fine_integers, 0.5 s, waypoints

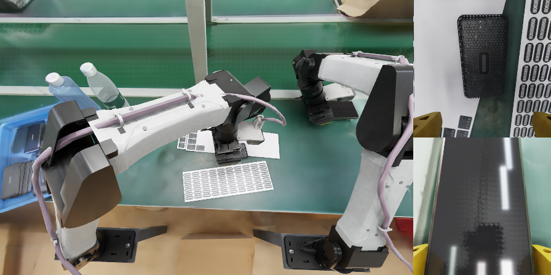R 438 -386 20, 2 -61 -79, -100 -7 3, 77. L 268 -42 77, 0 -4 -100, -99 -17 1, 74. Camera 70 -4 579, 41 3 -91, 3 -100 -2
43841,-38601,2010,19112,-17670,6292,7679,26836,-4206,7670,23763,-19976,392,7435

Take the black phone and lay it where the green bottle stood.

43541,-41574,1086,17843,-17581,6949,3593,27033,-5159,7073,24130,-20112,-66,7318
